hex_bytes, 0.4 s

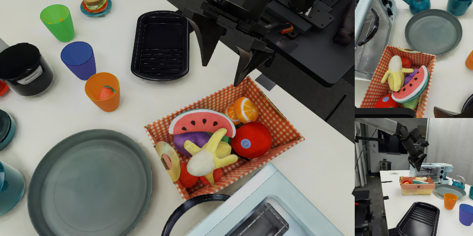R 82 347 271, -40 76 -52, -70 11 70, 67. Camera 556, 1 89 46, 100 -1 0

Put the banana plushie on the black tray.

8BD6FF9FF88A77F82B167
